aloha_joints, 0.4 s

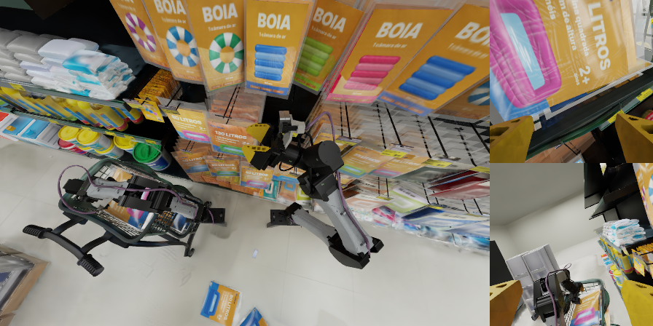R joints 36 51 73 0 -39 37, 139 4 1394, 21 94 28, 92 -9 -37, 85. L joints 82 101 83 -51 15 -68, 98 626 995, 30 31 -90, 47 77 43, 72. Camera -90 7 1731, 43 2 -90, 3 -100 -1
[1.431, 1.760, 1.452, -0.892, 0.263, -1.183, 0.76, 0.635, 0.897, 1.266, 0.008, -0.680, 0.641, 0.90]

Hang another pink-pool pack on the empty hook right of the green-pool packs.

[1.444, 1.629, 1.269, -0.919, 0.273, -1.610, 0.97, 0.635, 0.897, 1.266, 0.008, -0.680, 0.641, 0.91]
